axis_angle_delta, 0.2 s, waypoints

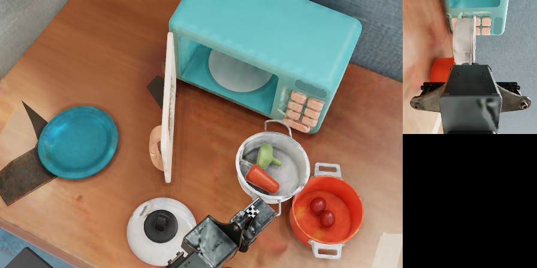R 297 -63 86, 94 -26 -20, 18 -6 98, 3. Camera 82 -108 768, 36 20 -91, 49 -87 0

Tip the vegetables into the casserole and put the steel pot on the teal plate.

position: -0.1 -0.1 0.1; rotation: -0.44 -0.89 0.09 0.7; gripper: 0.0
